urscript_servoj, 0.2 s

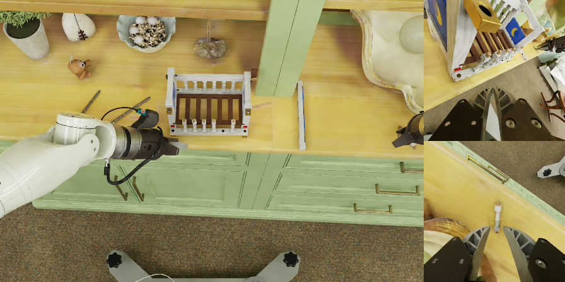R joints -24 -32 12 -47 -151 -39 -44, 553 -528 26, 34 -8 -94, -44 87 -23, 23. L joints 14 -42 13 -84 -109 31 -12, 505 44 57, 26 -69 -67, -46 -70 54, 0. Camera 85 -26 1048, 40 0 -92, 0 -100 0
servoj([-0.4103, -0.5552, 0.2118, -0.8264, -2.6290, -0.6867, -0.7740]) # right
rq_move(181) # right
servoj([0.2430, -0.7248, 0.2334, -1.4621, -1.9057, 0.5416, -0.2176]) # left
rq_move(255) # left

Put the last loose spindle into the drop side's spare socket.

servoj([-0.4191, -0.5723, 0.2097, -0.7986, -2.6258, -0.6743, -0.7717]) # right
rq_move(178) # right
